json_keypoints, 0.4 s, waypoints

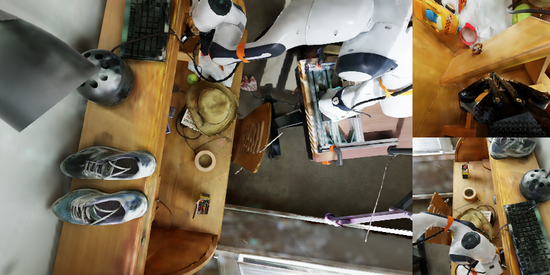R 751 -382 207, 36 -37 -86, 71 70 0, 7. Camera 718 148 944, -1 -6 -100, -99 12 0
{"arm": {"points": [708.0, -337.8, 309.7, 741.7, -391.1, 206.7, 760.8, -372.3, 206.7]}}

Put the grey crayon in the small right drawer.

{"arm": {"points": [709.9, -339.4, 307.2, 745.9, -390.9, 204.5, 760.3, -376.8, 204.4]}}
